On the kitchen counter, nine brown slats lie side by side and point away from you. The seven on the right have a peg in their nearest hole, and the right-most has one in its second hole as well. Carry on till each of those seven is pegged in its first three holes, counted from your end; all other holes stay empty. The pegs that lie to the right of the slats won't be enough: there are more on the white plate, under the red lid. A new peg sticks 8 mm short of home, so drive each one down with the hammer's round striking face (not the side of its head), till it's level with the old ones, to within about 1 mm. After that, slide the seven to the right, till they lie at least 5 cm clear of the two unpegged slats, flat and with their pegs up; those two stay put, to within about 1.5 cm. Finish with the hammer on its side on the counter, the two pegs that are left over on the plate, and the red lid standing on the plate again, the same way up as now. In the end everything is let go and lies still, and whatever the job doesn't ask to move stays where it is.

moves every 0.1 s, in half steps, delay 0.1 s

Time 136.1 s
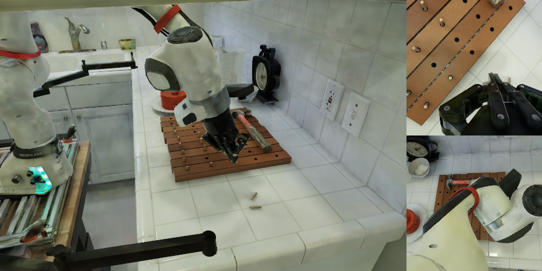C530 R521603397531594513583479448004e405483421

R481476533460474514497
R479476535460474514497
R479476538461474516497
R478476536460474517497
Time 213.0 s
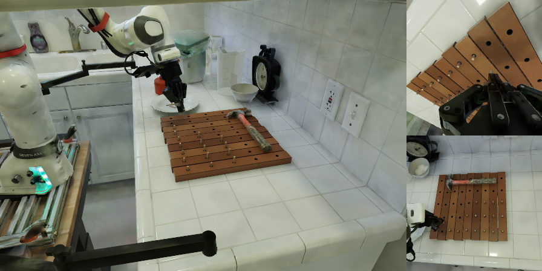C530 R481603468528591470544516588004e383477430

R585474440487520449497
R568478461493516462497
R574482461493516462496
R582482462490516459497
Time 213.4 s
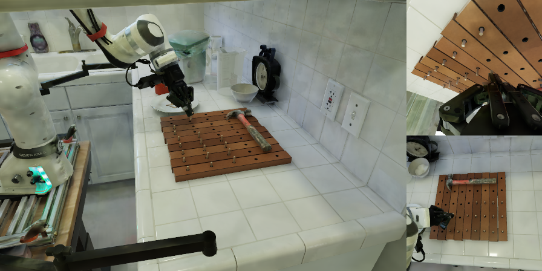C530 R490602459544581461554512584004e384477431

R577482469492512465497
R577492471492512468497
R577496474491512469497
R575498475491512469497
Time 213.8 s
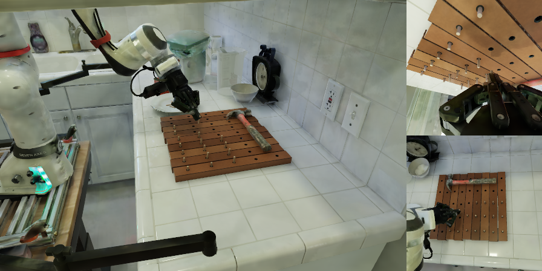C530 R496603454552574457558507581004e388478432

R569502483493512475497
R561504490494510479497
R555500492495508481497
R550496496496506483497
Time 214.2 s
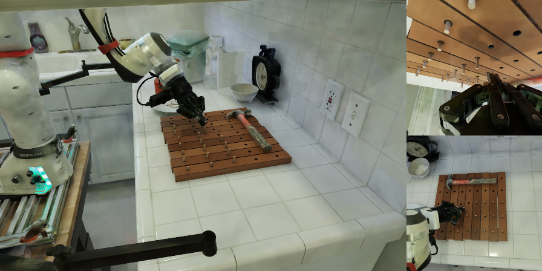C530 R502607451556568452562504579004e395480435

R547492495496506483497
R543486496496504485497
R539486497497504487497
R534488498497504487497
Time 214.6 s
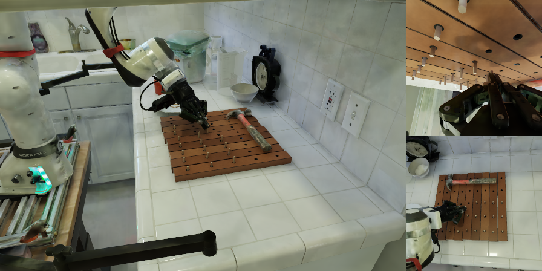C530 R504610451557566451563503578004e399481437

R534488498497504487497
R532486498498504488497
R533480499498502488497
R533476499498502488497
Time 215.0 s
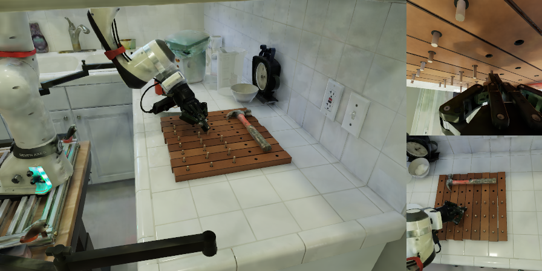C530 R504611450557566451563503578004e400482437

R533474499498502488497
R533474499498502488497
R533474499498502488497
R527478499498502491497
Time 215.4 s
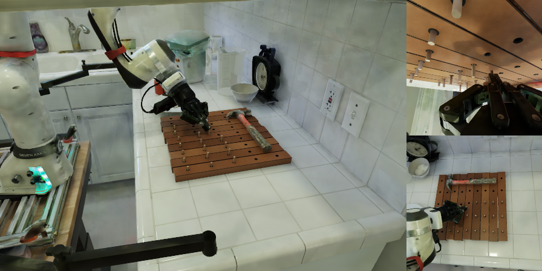C530 R504611450558565451563502578004e400482437

R517488499498502494497
R508496501
hold
hold
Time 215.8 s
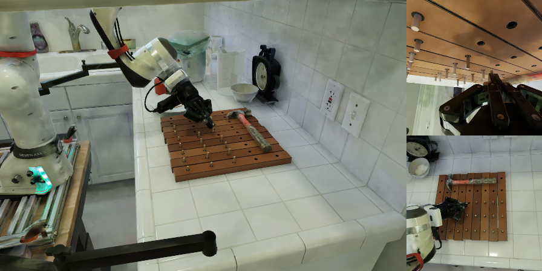C530 R508608450560562450564501577004e401482438

hold
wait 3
R506504501
R511508501
R511508501
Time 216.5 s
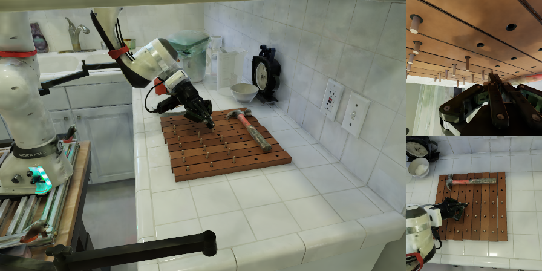C530 R508609451560562449564501577004e401482438

R514512502
R515514503
R518514503
R518514503
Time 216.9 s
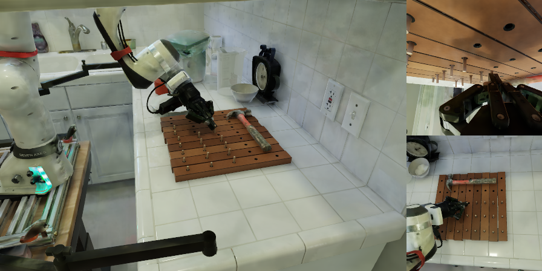C530 R510610451560562449564501577004e403483438

R518514503
R514512504
R511510504
R507506502
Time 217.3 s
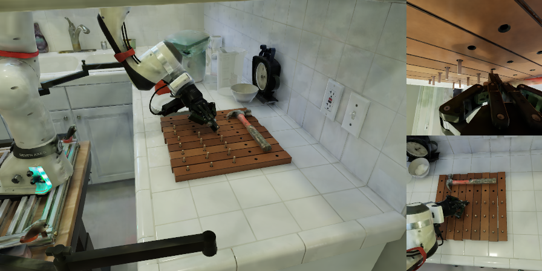C530 R512611451560562449564501577004e406484439

R506504501
hold
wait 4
R504506502
R505508503
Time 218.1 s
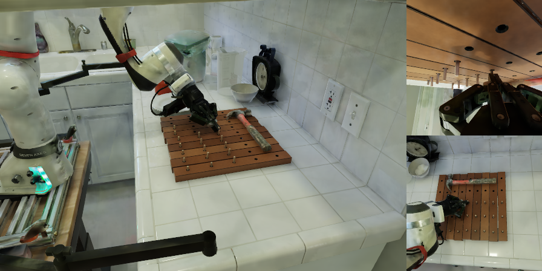C530 R513612451560562449564501577004e407485440

R507512505
R508512507
R498512504
R491512502
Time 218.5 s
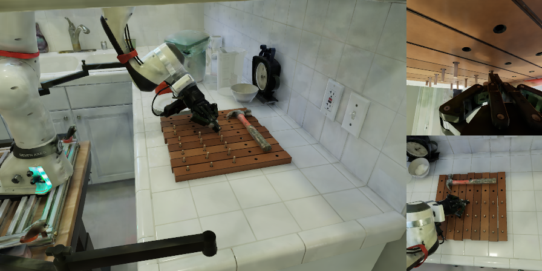C530 R514612451560561449564501577004e407485440

R484510503
R483506501
R484502503
R484502503
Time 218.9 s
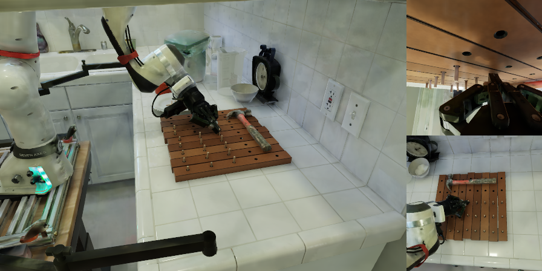C530 R513613451560561449564501577004e408486440

R490500500
R496500501
R496500501
R496500501
R496500501
R496500501
R496500501
R496500501
R496500501
R496500501
R496500501
R496498501
R496498501
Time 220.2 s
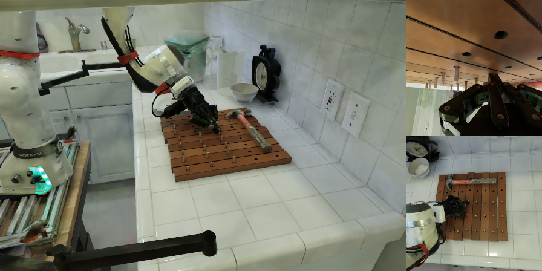C530 R513614451560562449564500577004e408486440

R496498501
R496498501
R496498501500500500514
R497496500500500500511
R497496500500500500509
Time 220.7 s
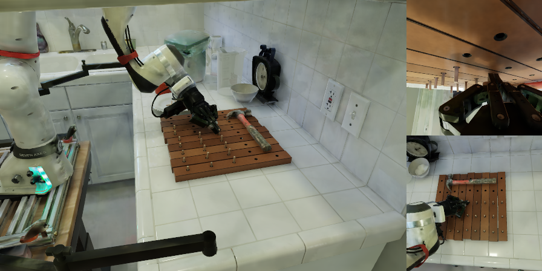C530 R513614451560562449564501577010e408486440

R499494498
R502480499
R502468499
R490446510506500508500
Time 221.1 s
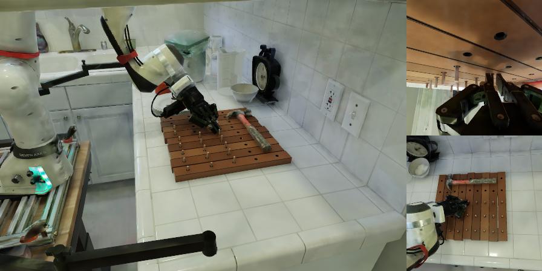C530 R513613452560562450564501577015e408486440

R478428520513502516500
R460442537523502528500
R449462551528502534500
R436484561531500539500
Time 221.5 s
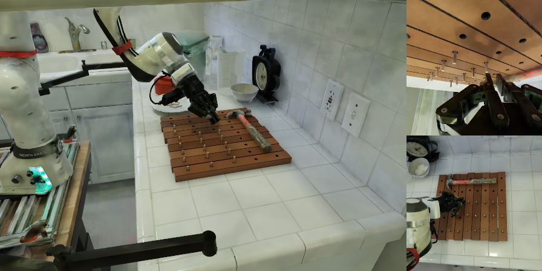C530 R511605456555570454564500577015e401482437

R431500568533500541500
R449506549521500529500
R452504549522500531500
R447506555525502534500
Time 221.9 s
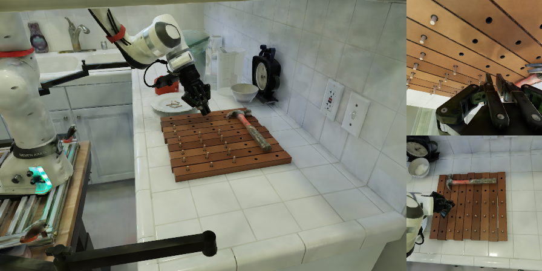C530 R502603466542584466564499576015e394480435

R440506566531502539500
R439502574533500541500
R442500578533500541500
R445498578534500542500
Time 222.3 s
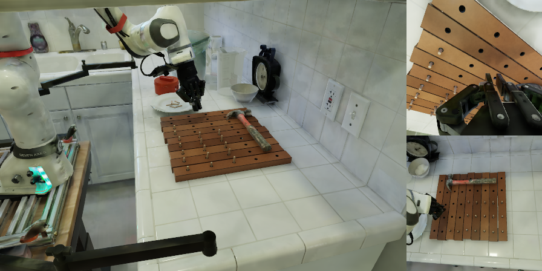C530 R494603476525595481565499576015e392479435

R447498581532500543500
R450498581531500545500
R452498587532500546500
R456502592532500549500
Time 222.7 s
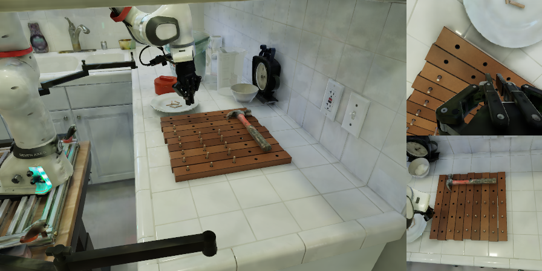C530 R486602487507600499566496575015e391479435

R461506595532500549500
R466510599533498551500
R471510601536498551500
R473510604536498551500
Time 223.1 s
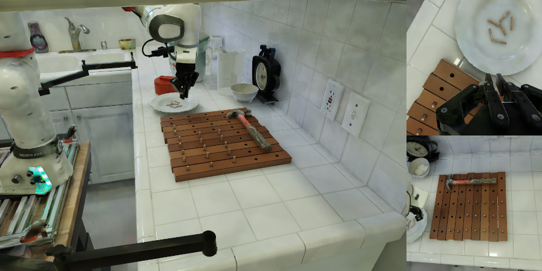C530 R479601499487598515567497574015e395480437

R476508604536498551500
R476506607537498552500
R481520600539498551500
R487534590539498551500
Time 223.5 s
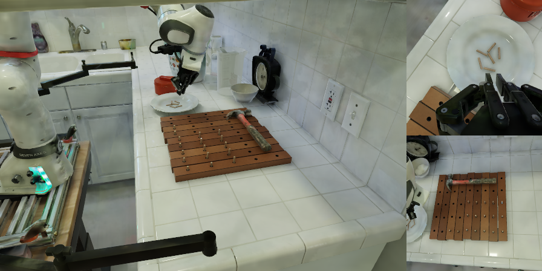C530 R475602511468589531567498574015e403484440

R494532566530498540500
R500538554526500536500
R499536547522500531500
R498524542518498526500
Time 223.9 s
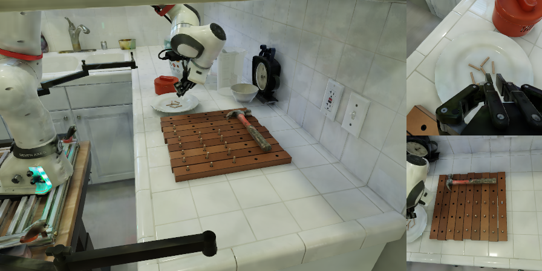C530 R474607517456580541567499574015e413489442

R494522538513498520500
R490516536511498517500
R488514536508500514500
R488512533509500511500
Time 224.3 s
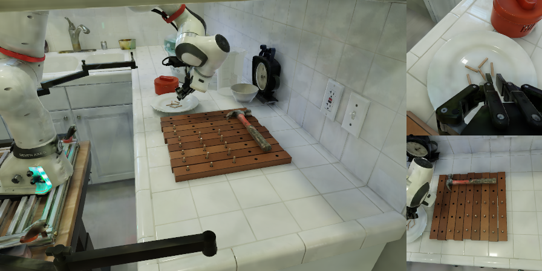C530 R474612520451575544567500574015e419493443

R489510532509500511500
R491514530508500509500
R493516529508502509500
R493518529506502508500
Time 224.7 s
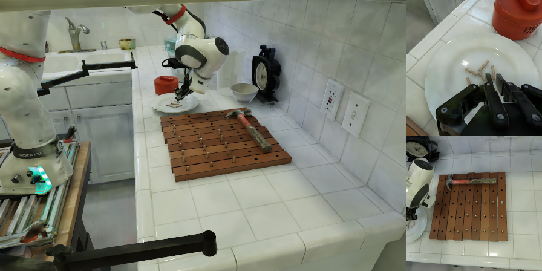C530 R472613521449574545566500575015e419494443

R496514527506502508500
R497510525506502508500
R497506525505502506500
R499506524505502506500
